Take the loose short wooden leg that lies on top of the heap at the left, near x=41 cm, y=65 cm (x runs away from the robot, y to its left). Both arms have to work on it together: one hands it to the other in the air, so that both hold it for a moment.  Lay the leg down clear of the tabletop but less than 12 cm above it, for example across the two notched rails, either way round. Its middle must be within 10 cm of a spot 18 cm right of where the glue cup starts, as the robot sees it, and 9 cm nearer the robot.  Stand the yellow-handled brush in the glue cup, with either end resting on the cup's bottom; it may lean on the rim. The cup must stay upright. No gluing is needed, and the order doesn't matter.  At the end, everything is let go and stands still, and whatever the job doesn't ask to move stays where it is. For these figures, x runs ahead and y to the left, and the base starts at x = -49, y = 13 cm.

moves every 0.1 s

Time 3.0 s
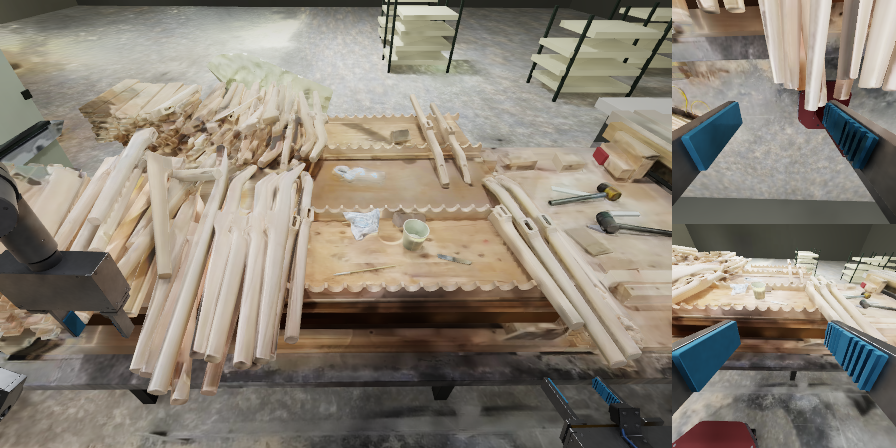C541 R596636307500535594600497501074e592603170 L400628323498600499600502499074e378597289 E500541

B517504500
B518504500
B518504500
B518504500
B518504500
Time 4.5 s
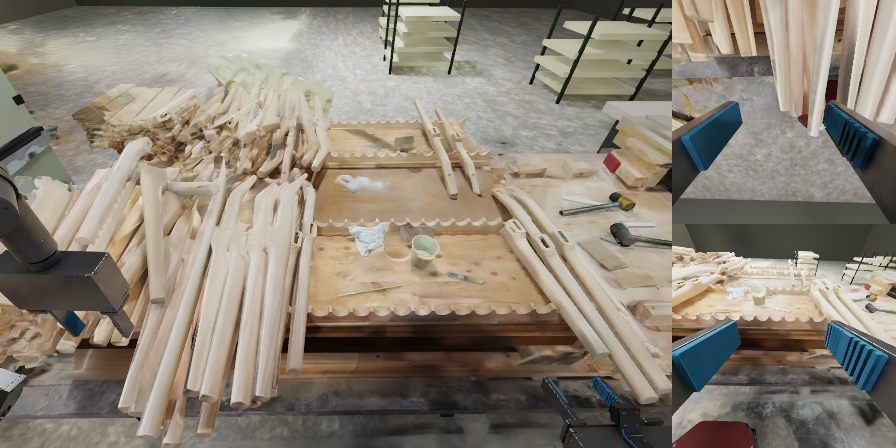C541 R596636307500535594600497501074e592603170 L400628323498600499600502499074e378597289 E500541

B517504500
B518504500
B518505500
B518505500
B518504500
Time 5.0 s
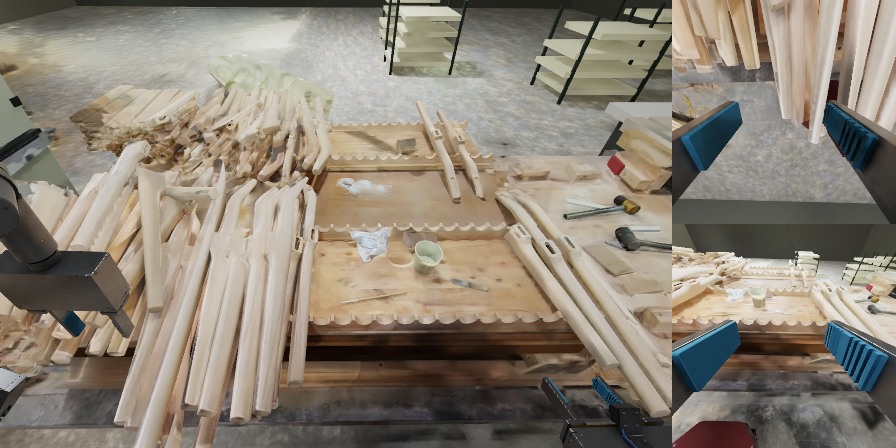C541 R596636307500535594600497501074e592603170 L400628323498600499600502499074e378597289 E500541

B517504500
B517504500
B517504500
B517504500
B518504500
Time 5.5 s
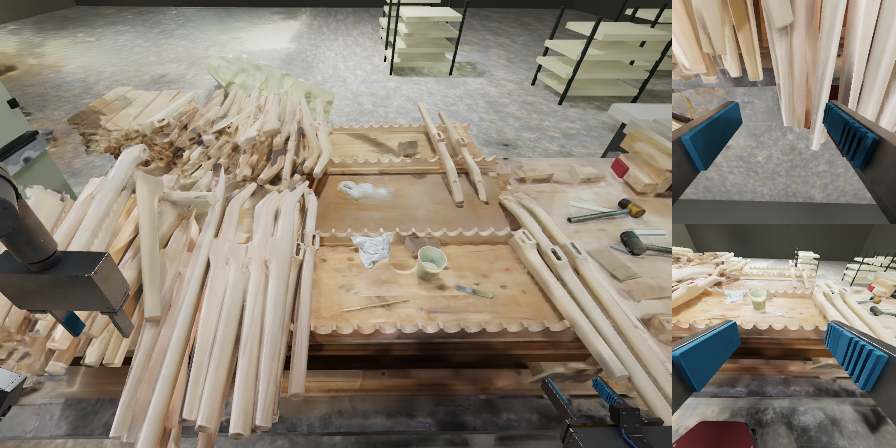C541 R596636307500535594600497501074e592603170 L400628323498600499600502499074e378597289 E500541

B518504500
B518504500
B518504500
B517504500
B517504500
